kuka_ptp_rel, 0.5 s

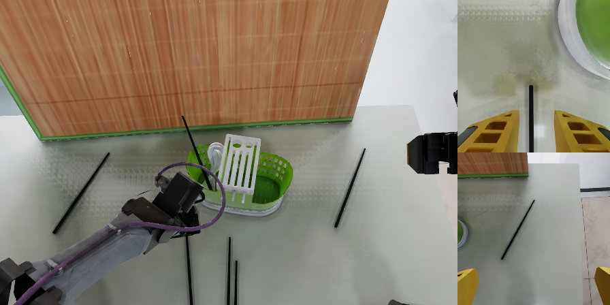R joints -13 77 99 -83 -5 -11, 275 -358 315, 49 -2 -87, -1 -100 1, 93. L joints -39 92 50 -31 -4 -43, 257 119 35, 27 -13 -95, 6 -99 15, 25. Camera 32 22 849, 44 -2 -90, -5 -100 -1

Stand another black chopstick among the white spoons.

L: PTP_REL {A1 0.14, A2 1.69, A3 -1.19, A4 2.47, A5 0.26, A6 0.05}
L: GRIP(25.9)
